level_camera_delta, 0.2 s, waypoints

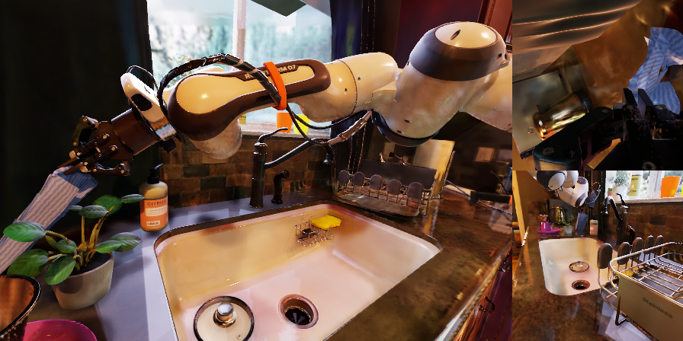R -346 96 382, -81 55 -20, 57 82 -3, 9. Camera 281, 1 20 98, 100 -7 0

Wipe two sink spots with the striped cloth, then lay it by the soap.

R533504521504494497492
